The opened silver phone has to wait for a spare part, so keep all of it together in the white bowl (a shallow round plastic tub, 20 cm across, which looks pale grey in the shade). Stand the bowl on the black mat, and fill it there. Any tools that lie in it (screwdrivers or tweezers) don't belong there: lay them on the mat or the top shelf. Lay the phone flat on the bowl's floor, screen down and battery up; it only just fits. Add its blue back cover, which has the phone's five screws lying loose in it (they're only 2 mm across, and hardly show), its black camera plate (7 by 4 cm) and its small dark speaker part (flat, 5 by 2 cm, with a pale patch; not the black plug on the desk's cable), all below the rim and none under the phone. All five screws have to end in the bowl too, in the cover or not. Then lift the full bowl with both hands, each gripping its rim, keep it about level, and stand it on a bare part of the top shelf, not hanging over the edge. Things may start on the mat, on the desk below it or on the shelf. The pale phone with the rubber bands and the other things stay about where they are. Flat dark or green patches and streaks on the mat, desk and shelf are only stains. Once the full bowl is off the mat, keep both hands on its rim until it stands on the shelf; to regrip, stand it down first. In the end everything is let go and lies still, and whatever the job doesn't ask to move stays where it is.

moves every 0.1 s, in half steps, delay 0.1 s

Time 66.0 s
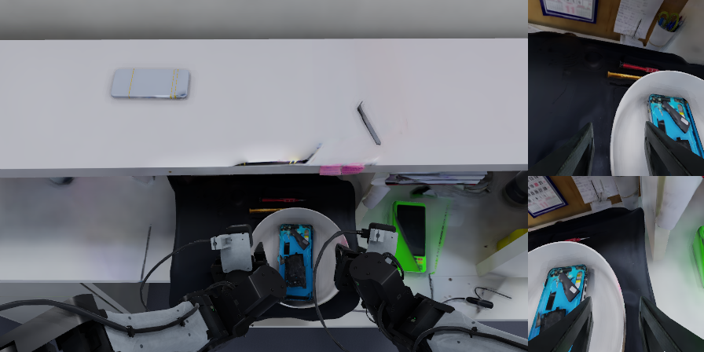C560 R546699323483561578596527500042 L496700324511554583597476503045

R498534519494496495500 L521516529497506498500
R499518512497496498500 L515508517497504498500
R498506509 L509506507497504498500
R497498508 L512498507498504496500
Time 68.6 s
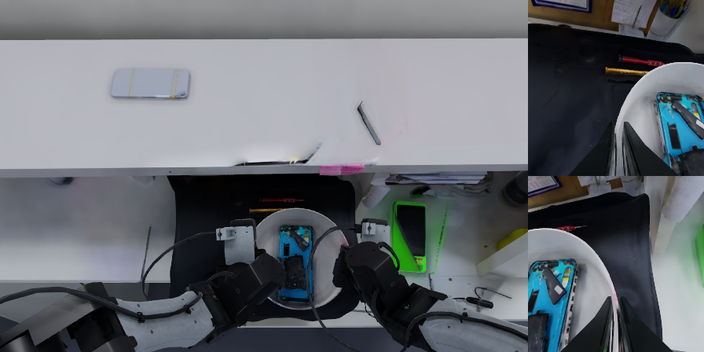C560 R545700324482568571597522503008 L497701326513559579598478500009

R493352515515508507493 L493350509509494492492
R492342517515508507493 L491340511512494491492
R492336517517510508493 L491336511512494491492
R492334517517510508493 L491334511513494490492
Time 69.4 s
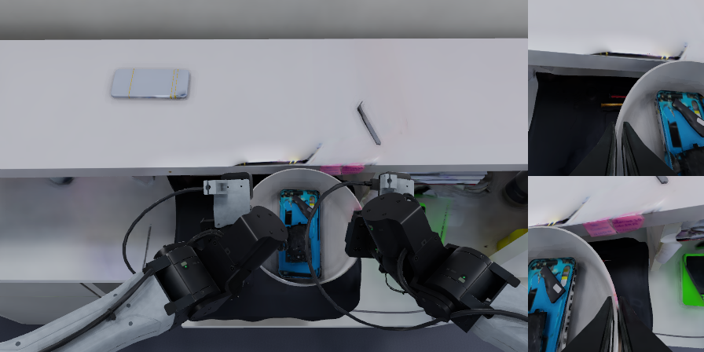C560 R543660326483568571598521504007 L495660328513560579598480499009

R479420615511508509493 L482424608507492491492
R481460629507508508493 L486464623505494491492
R480472634508508509493 L488476627505494491492
R480472634510508510493 L485474627506494492493
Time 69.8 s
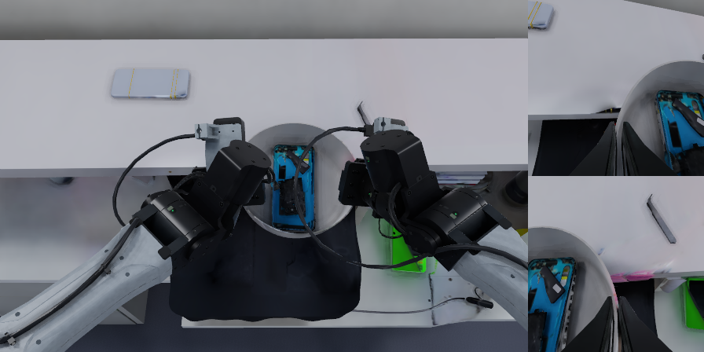C560 R539652344483568572598520504007 L491652346513560579598480499008

R480466634511508509493 L486468629507494491492
R480462636511508509493 L486466629510494490492
R480462636513508510493 L486466629510494490493
R481464632511508509493 L486468626509494492492
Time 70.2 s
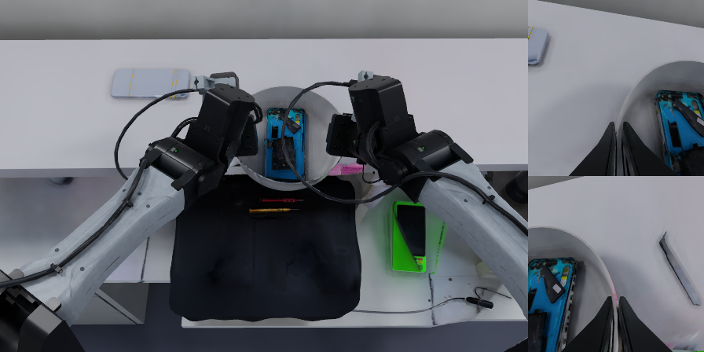C560 R536653366483568571598520504007 L488653368513560579598480499008

R482466628510508510493 L490468624507494491493
R483478606510508510493 L491480599507494491493
R487492586510508510493 L494492579507494491493
R492502549508508509493 L498504542507492491493
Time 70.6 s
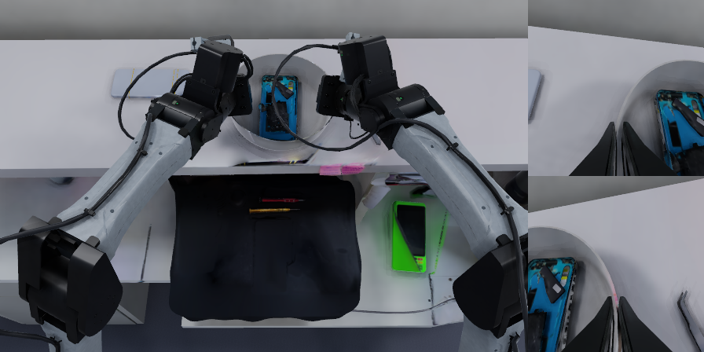C560 R533655386483568572598520504007 L486655388513560579598480499008

R498504526511508509493 L503506522507492491493
R499498512510508510493 L504500508507492491493
R499512502504508508493 L504514498502492491493
R502512497499508507493 L505518494499492492493
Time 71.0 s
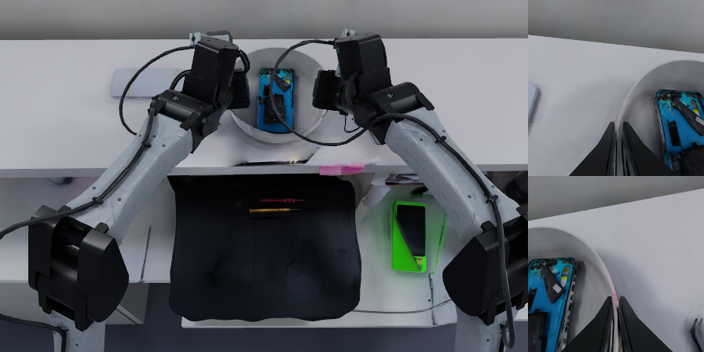C560 R533656391482564575598521505007 L485656393513557581598480498008

R501514496499508507493 L505518494497492490493
R501516496497508508493 L506518492496492492493
R501516496497508508493 L506518492496492492493
R501516496497508508493 L505520491496492492493
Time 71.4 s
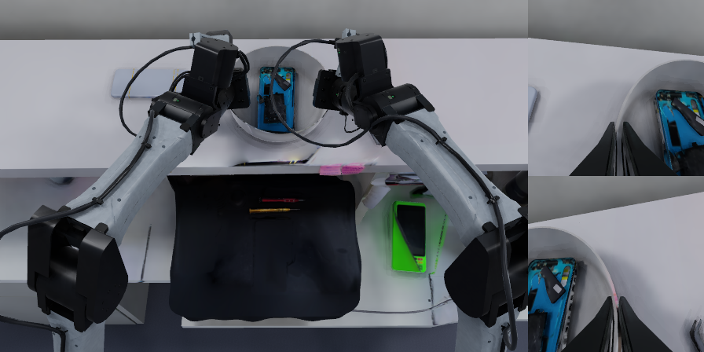C560 R533656391482563575598521505007 L485656393514556582598480497008

R501516496497508508493 L506520492495492491493
R501516496495508506493 L505520491495492491493
R501516496495508506493 L506520492495492491493
R498492499499508507537 L506492495499492489537
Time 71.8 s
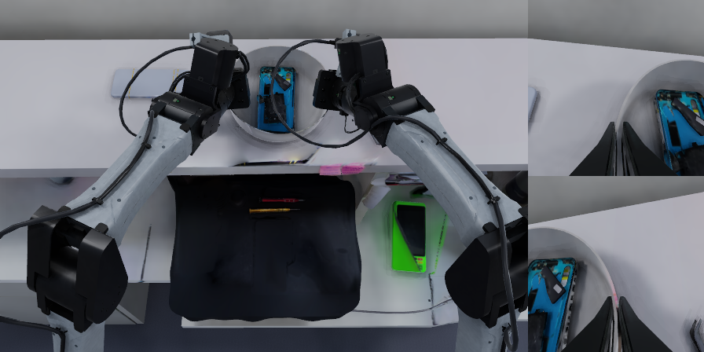C560 R533656391482563576598522505007 L485656393514555582598480497008

R498468503503508510537 L508464499501492488537
R503450500504506508524 L502442497504492488523
R508432499504504505500 L500414500510492487500
R512430491 L496402495511492486500
